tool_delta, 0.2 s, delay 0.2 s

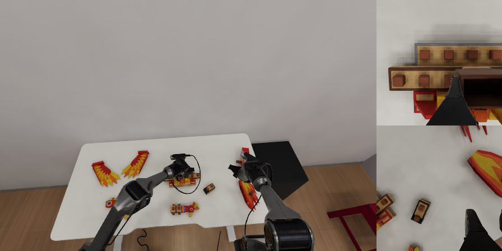R 245 837 361, 4 96 27, 85 11 -52, 27. L -53 990 450, -3 97 26, 100 1 9, 51. Camera 1073, -1 77 63, 100 1 0

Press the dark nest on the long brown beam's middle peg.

R500500500500500500501 L496502497499500500459
